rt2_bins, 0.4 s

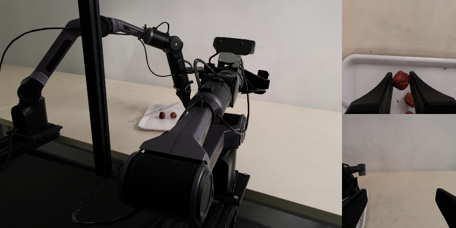R 188 -278 227, 99 12 -9, 12 -99 -7, 100. L 379 -50 59, 11 -25 -96, -89 -45 1, 24. Camera -515 -461 380, 83 44 -35, 48 -88 0

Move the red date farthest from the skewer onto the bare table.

0 128 128 128 128 128 128 0 127 129 128 128 128 129 200
